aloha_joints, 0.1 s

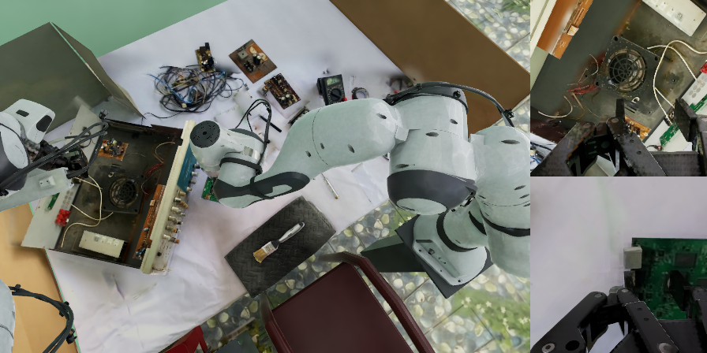R joints 42 44 2 -94 -1 139 -3, 492 90 13, -2 2 -100, -70 71 3, 40. L joints 33 9 -34 -107 5 115 6, 594 392 291, -1 0 -100, 18 98 0, 49. Camera 177 127 972, 26 -16 -95, -53 -85 0
[0.572, 0.154, -0.592, -1.875, 0.084, 2.002, 0.100, 0.56, 0.727, 0.773, 0.038, -1.646, -0.010, 2.423, -0.056, 0.45]

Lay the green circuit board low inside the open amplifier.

[0.572, 0.154, -0.592, -1.875, 0.084, 2.002, 0.100, 0.57, 0.755, 0.774, 0.040, -1.646, -0.013, 2.424, -0.024, 0.45]
